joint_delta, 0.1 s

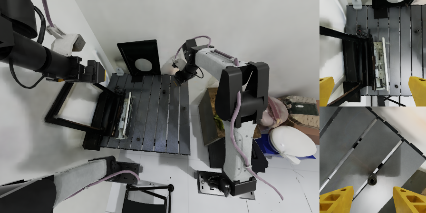R joints 17 135 113 -50 -8 -21, 502 -52 55, 26 23 -94, 64 -77 -1, 49. L joints 13 78 99 -84 6 12, 276 282 318, 46 1 -89, 1 -100 -1, 94. Camera 43 -2 580, 46 10 -88, 10 -99 -7

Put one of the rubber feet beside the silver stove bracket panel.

R501505494510500501499
